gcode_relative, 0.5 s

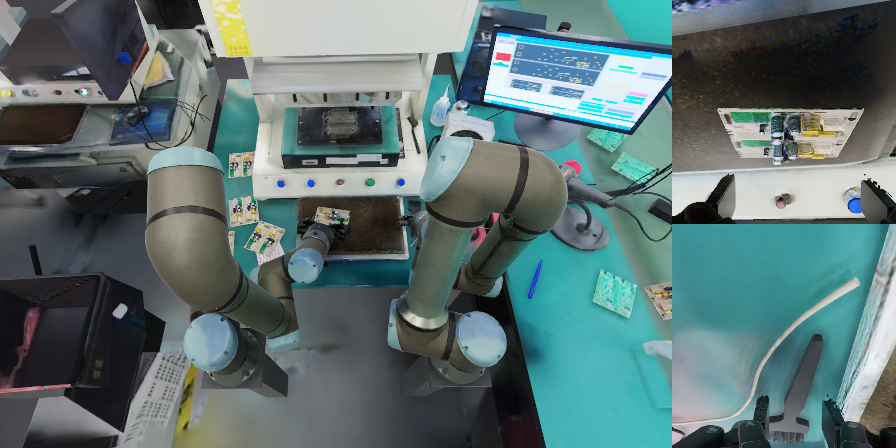R 428 -237 24, 61 0 -79, 1 100 1, 40. L 390 46 91, 77 -14 -62, 18 98 0, 88. Camera -185 1 1090, 49 2 -87, -1 -100 -2

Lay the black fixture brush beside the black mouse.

T1 G91 G1 X-0.3 Y-2.4 Z-4.4 A0.0 B0.0 C0.0 S39.9
